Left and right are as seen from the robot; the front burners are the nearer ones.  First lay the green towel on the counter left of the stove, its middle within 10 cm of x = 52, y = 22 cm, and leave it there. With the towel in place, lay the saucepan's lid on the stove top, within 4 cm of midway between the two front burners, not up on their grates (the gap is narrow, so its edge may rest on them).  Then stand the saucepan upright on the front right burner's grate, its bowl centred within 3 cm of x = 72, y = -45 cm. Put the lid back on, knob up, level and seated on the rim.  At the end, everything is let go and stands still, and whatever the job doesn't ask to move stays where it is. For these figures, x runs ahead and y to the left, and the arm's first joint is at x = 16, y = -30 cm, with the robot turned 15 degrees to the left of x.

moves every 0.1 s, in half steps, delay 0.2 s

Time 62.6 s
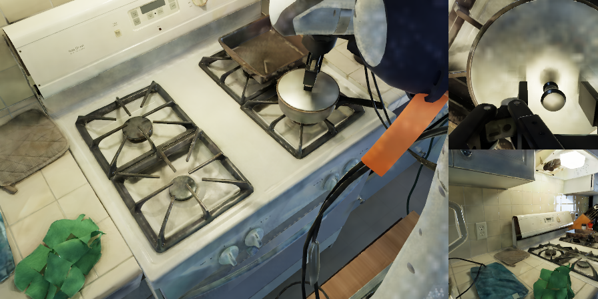C554 R555672428501600500469501405049e558547324

R524386487497500497520
R534388480497502497518
R539400477497504497508
R529438478496504496500
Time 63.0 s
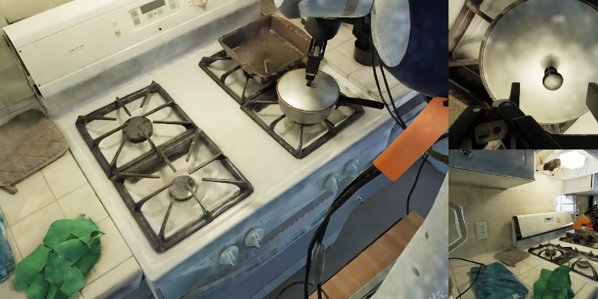C554 R556659429500600501471501404070e561544319

R520472483496504496500
R514496489496504493500
R511508491496504493500
R511510491496504493500
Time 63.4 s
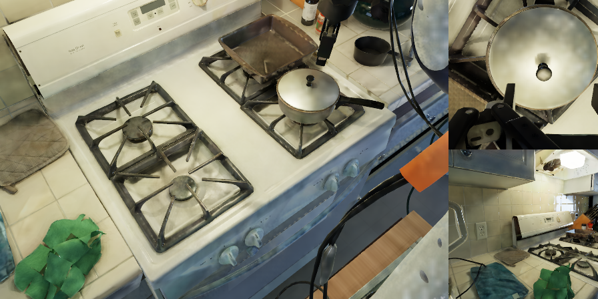C554 R558650427498600502471501404070e565542314

R511510491496504493500
R508508494496504493500
R506508497497504494500
R503504500
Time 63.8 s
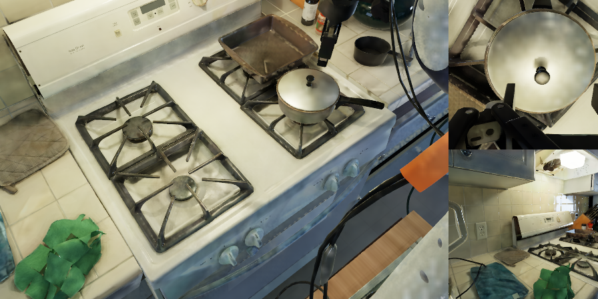C554 R559650426500600500470500405070e565542314

hold
hold
hold
R500498503
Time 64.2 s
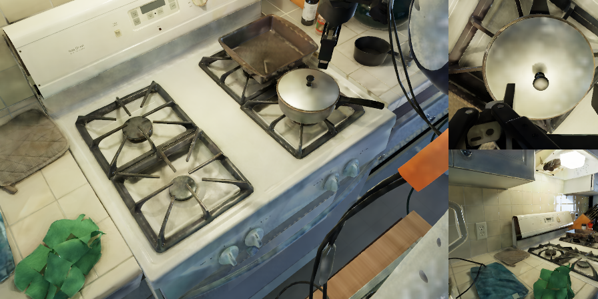C554 R559651426502600499469500405070e565542315

R500498503
hold
hold
hold
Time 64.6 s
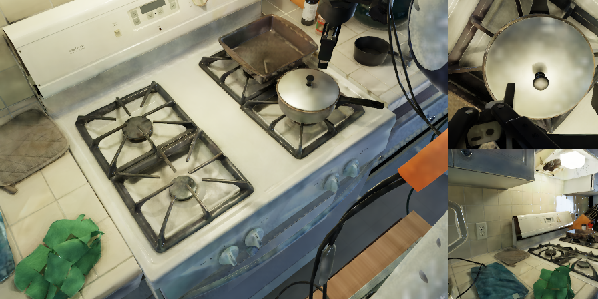C554 R559651426502600499469500405070e565542315

hold
hold
hold
hold
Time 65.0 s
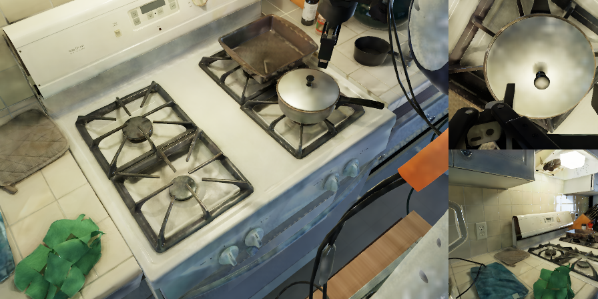C554 R559651426502600499469500405070e565542315

hold
hold
hold
hold
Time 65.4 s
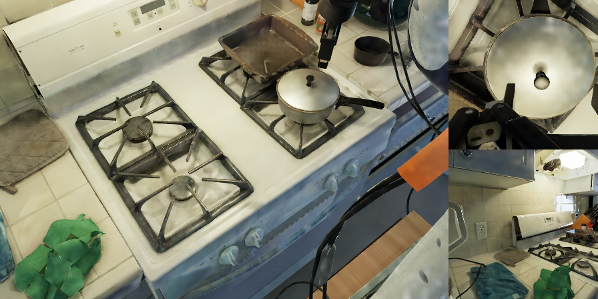C554 R559651426502600499469500405070e565542315

done
